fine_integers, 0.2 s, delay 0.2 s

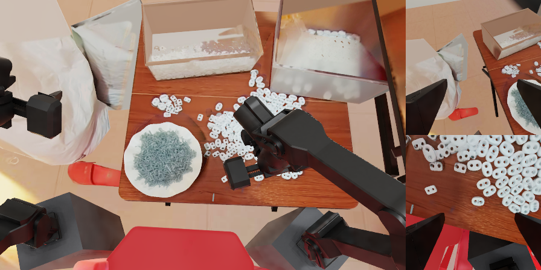R 147 -185 64, -1 0 -100, 33 -95 0, 86. L 221 253 280, 73 -18 -65, -26 -96 -3, 86. Camera -34 -50 774, 35 1 -94, 5 -100 1
14735,-18463,6392,30961,5201,-186,8600,22080,25304,27977,27554,-3858,12637,8600

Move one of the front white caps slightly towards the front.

14791,-18504,4550,31002,4940,-195,2953,22081,25299,27970,27565,-3866,12614,8600
